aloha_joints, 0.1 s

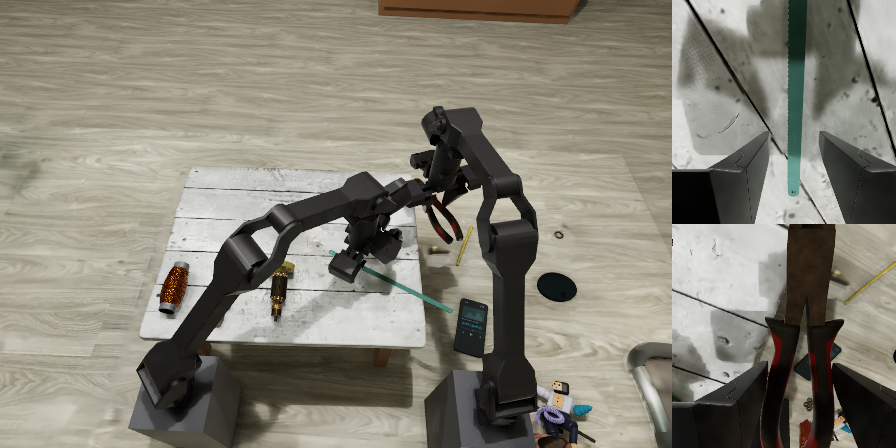R joints 13 132 123 -84 1 -9, 424 -217 375, -5 -3 -100, 38 -93 1, 41. L joints -50 137 118 -72 0 67, 301 -41 320, 0 1 -100, -89 45 0, 36. Camera -174 7 1140, 57 1 -82, 5 -100 2
[-0.866, 2.388, 2.062, -1.253, -0.005, 1.168, 0.42, 0.225, 2.312, 2.148, -1.466, 0.016, -0.165, 0.47]

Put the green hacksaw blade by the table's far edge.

[-0.866, 2.388, 2.062, -1.253, -0.005, 1.168, 0.41, 0.208, 2.327, 2.175, -1.476, 0.024, -0.184, 0.00]
